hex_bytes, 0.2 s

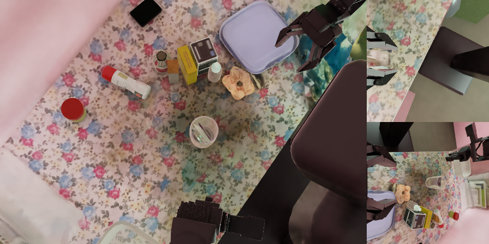R 249 1014 358, -54 72 -43, -62 0 78, 70. L 60 1137 -15, 12 99 -1, -18 1 -98, 41. Camera 1199, 0 98 20, 100 0 0

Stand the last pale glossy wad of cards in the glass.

8008008008008008005848057506AA8719A474FB68
